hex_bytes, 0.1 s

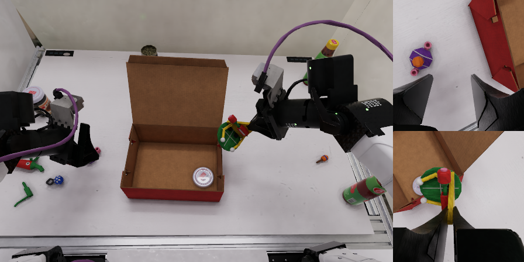R 152 486 307, -69 61 40, 51 1 86, 7. L -264 584 274, 41 76 51, 90 -23 -38, 57. Camera 702, 3 86 51, 100 -4 0

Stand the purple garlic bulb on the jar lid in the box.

7B187B8117F17707EBFFF7DD7BE8198887F77DD4CE
